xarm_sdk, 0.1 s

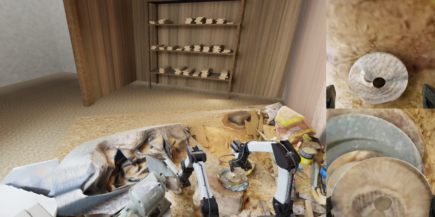R 338 -95 83, 22 -5 -97, -1 -100 5, 91. L 419 301 -153, 11 34 -93, 31 -90 -29, 89. Camera -621 455 998, 91 -3 -41, -3 -100 0
right.set_servo_cartesian([337.8, -95.5, 83.0, 177.1, -12.8, -0.1])
right.set_gripper_position(786)
left.set_servo_cartesian([419.3, 301.1, -153.0, -162.6, -11.5, 15.3])
left.set_gripper_position(772)

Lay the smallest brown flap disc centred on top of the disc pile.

right.set_servo_cartesian([334.3, -83.1, 87.0, 176.8, -14.3, -0.6])
right.set_gripper_position(671)
left.set_servo_cartesian([417.1, 300.8, -155.7, -162.3, -11.1, 14.8])
left.set_gripper_position(763)
